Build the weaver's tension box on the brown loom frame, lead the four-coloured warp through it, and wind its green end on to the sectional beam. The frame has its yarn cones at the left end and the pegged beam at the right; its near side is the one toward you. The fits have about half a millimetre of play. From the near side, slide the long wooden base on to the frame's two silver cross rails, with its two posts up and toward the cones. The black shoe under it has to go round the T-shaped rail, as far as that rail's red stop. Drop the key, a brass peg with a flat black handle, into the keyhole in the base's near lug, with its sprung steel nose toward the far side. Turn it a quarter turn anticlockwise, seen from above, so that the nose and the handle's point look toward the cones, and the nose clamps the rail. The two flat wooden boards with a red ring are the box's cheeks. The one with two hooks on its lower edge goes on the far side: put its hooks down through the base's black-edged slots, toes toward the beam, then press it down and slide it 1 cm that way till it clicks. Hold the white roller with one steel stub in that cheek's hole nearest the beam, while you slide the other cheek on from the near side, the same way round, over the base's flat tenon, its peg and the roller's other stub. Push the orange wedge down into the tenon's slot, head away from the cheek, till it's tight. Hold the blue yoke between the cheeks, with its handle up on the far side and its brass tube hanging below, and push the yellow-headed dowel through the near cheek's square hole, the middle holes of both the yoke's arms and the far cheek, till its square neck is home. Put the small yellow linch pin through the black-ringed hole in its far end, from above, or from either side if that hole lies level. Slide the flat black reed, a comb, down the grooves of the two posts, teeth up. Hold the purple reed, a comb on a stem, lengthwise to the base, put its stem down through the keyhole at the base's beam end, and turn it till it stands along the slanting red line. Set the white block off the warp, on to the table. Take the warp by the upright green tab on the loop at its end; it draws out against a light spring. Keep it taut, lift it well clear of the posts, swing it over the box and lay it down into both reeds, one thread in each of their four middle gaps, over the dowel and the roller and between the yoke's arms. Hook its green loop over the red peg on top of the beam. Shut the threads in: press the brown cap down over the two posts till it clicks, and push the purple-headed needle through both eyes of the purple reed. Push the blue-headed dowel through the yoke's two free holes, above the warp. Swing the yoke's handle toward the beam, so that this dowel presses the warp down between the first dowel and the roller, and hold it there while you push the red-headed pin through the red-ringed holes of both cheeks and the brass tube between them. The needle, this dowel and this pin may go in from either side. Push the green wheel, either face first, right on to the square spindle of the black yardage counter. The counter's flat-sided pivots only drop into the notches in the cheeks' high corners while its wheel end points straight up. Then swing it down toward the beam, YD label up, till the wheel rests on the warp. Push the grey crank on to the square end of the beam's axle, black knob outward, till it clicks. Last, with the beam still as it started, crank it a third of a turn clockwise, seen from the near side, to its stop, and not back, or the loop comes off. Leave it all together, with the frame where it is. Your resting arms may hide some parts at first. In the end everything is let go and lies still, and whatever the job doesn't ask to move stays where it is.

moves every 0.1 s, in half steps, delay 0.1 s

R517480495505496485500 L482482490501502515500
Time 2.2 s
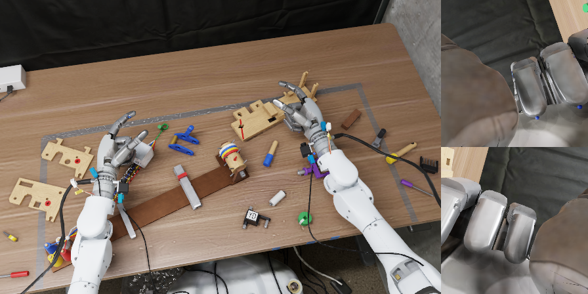C562 R540742418406490532476452416095e605720283 L448742392586489550460546579095e429719248

R537462491510490471500 L463464480500506529500
R553448490513490464500 L446450475501506537500
R551450488513490464500 L446450473502506539500
R548454485513488464500 L451454472502508539500
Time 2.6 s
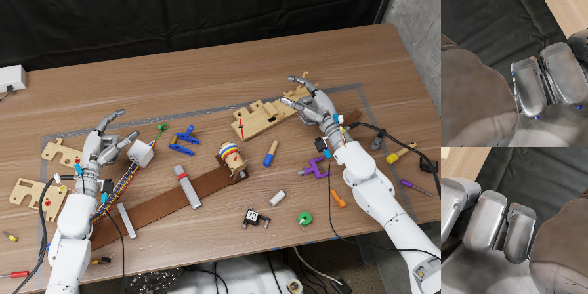C562 R548734416404510526472465411095e615714283 L440734388588509546454535581095e420712243

R548456485513488464500 L451458472500508539500
R549456488513488464500 L451458472500506539500
R547458487513488464500 L451458472500506539500
R549460490513490464500 L453460472500508539500
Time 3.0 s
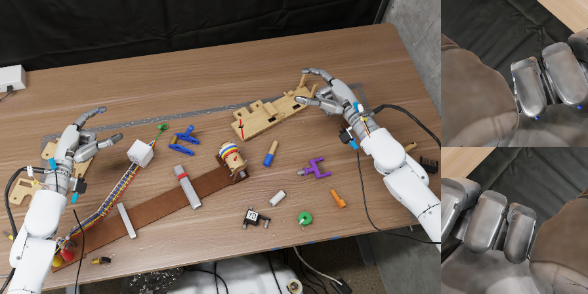C562 R557726413407532519474480406095e627703282 L430726382585533542450522584095e409702238

R549462490511490464500 L451462472500508539500
R547464487511488464500 L451464472500508539500
R547464487514488462500 L451466472500508539500
R547466487513488464500 L453468472500506539500
